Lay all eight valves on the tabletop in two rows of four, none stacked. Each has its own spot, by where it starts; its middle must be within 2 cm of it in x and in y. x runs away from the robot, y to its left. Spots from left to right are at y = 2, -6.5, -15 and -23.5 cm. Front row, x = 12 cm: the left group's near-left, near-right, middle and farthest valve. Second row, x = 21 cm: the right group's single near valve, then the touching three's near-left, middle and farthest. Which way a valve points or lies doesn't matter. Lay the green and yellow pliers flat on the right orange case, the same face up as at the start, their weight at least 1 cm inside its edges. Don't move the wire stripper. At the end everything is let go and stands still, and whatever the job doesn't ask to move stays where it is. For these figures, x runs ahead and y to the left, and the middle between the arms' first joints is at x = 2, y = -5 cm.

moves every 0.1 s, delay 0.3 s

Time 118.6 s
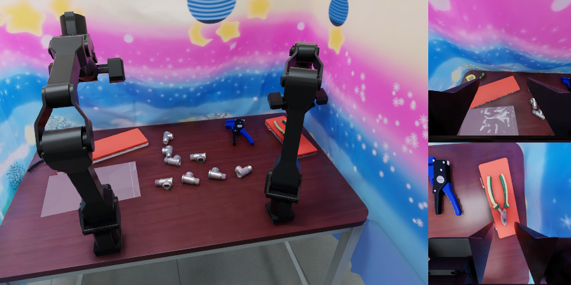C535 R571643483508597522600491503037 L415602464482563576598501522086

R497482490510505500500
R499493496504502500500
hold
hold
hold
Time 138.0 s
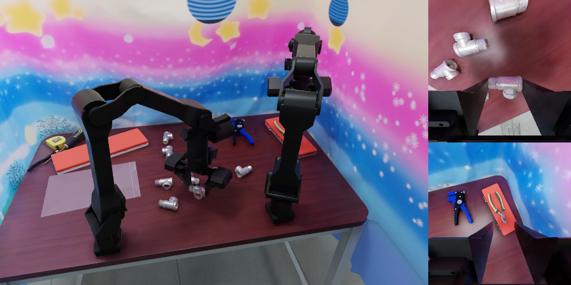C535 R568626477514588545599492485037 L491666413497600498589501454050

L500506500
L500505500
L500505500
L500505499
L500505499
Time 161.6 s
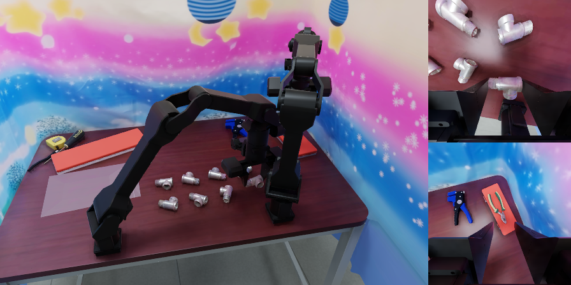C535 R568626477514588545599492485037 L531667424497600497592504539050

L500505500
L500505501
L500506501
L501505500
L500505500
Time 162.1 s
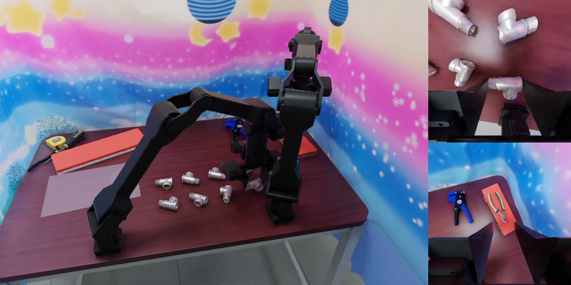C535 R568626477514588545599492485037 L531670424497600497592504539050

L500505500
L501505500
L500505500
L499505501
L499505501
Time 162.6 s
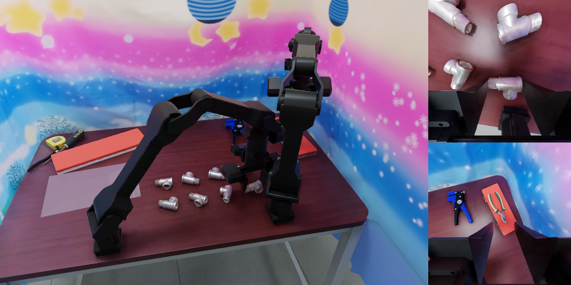C535 R568626477514588545599492485037 L531672424497600497592504539050

L500503500
hold
hold
hold
hold
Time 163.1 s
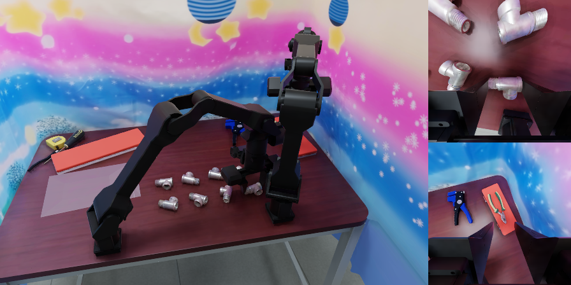C535 R568626477514588545599492485037 L531674424497600497592504539050

L501500500500500500518
L500498500500500500518
L501493500500500500517
L500488500
L500484501
L500484500
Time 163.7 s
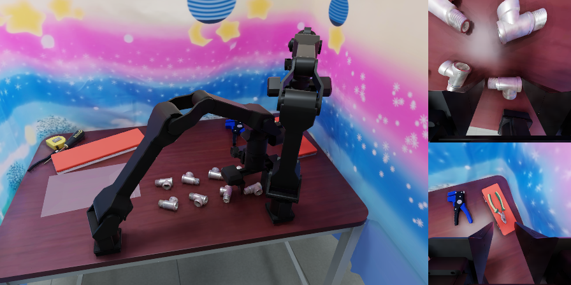C535 R568626477514588545599492485037 L531674424497600497592504539068

L500486501
L500492501
L500498500
hold
hold
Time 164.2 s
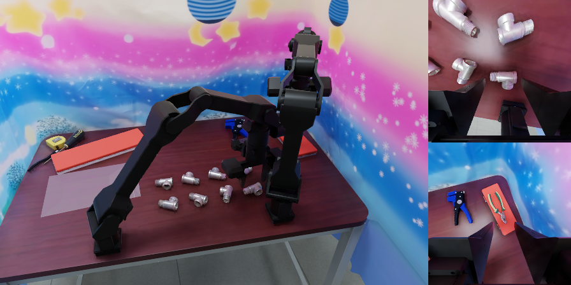C535 R568626477514588545599492485037 L531667424497600497592504539066

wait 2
L498498503501500499500
L495494510501500498500
L490488521502501496500
L484482532504501494500
L476477539505502493500
L469473545507502493500
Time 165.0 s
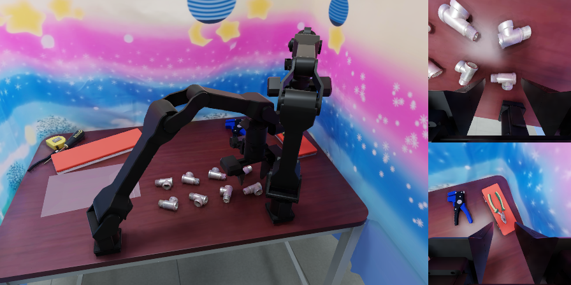C535 R568626477514588545599492485037 L530665427499600498592502539066

L460469550509502493500
L451465552511502493500
L443462552514502493500
L435461548516502495500
L428459542517502498500
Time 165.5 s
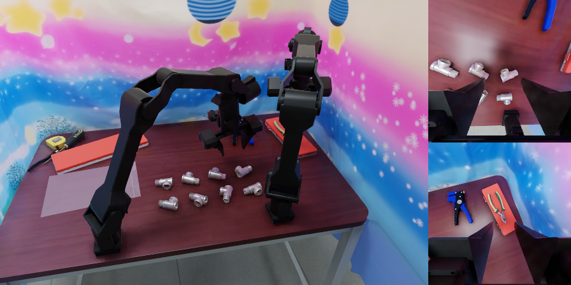C535 R568626477514588545599492485037 L512650451513598512592484534066

L423459535518502500500
L419459528520501503500
L417461519520500506500
L419463510519500509500
L421464502518499511500
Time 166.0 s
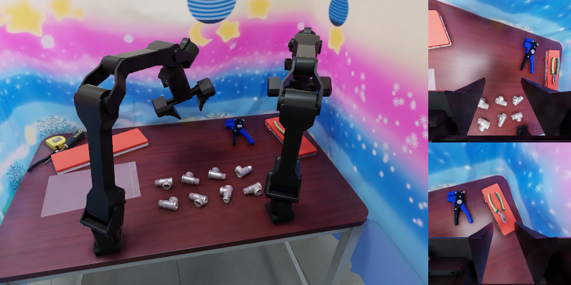C535 R568626477514588545599492485037 L480631471518591537592472526066

L425467494517498512500
L432471488515497514500
L440474484513497514500
L449477483510497514500
L457482483508497513500
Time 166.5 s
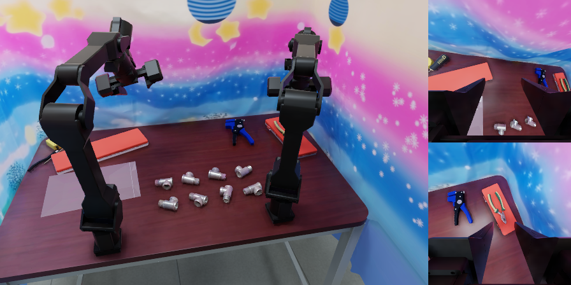C535 R568626477514588545599492485037 L440613473503576564596480519066

L467485484506497511500
L477490487504498508500
L487494492502499505500
L495499497
hold
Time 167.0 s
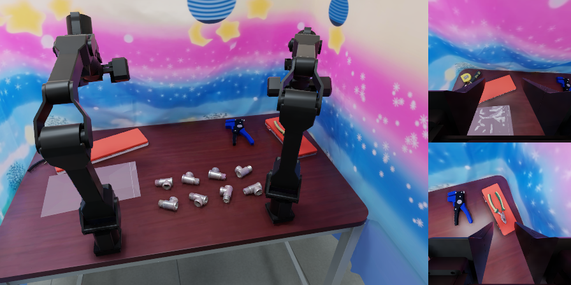C535 R568626477514588545599492485037 L418603466485564575598498522066

hold
hold
hold
hold
hold
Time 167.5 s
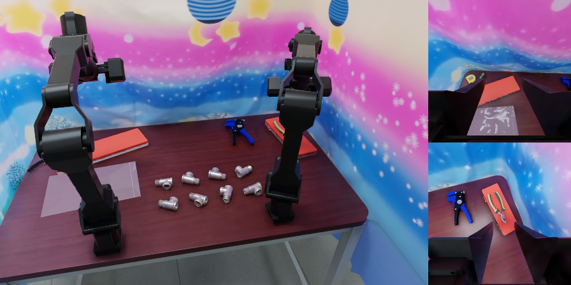C535 R568626477514588545599492485037 L416602464482563576598501522066

hold
hold
hold
hold
hold
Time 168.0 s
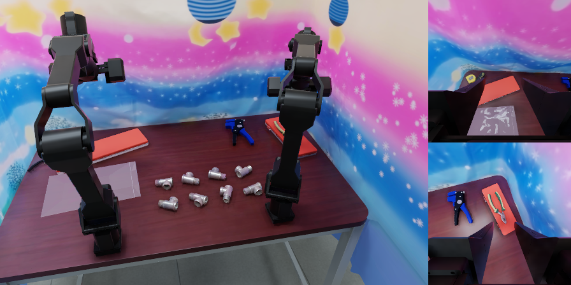C535 R568626477514588545599492485037 L416602464482563576598501522066

hold
hold
hold
hold
hold
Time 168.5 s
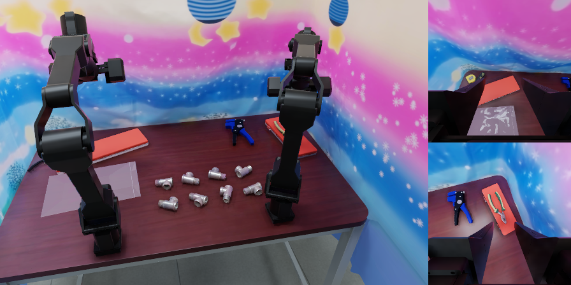C535 R568626477514588545599492485037 L416602464482563576598501522066

done
